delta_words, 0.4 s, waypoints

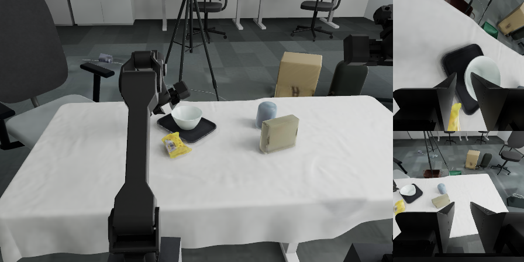R 412 245 656, 4 65 76, 100 -1 -4, 30. L -101 528 923, 14 84 52, 88 -35 33, 27. Camera 612, 0 56 83, 100 -1 0

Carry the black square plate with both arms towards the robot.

R right 0 tipaway 0 open 1 L left 33 down 14 away 14 tipaway 6 cw 6 close 1
